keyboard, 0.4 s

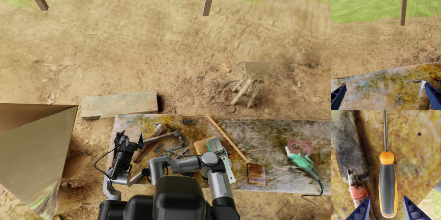R -52 1266 165, 1 99 14, 50 12 -86, 44. L -190 1123 374, 17 27 95, 98 1 -18, 103. Camera 1327, 1 91 43, 100 -1 0

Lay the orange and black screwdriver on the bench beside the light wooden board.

R> f23 w2 x1
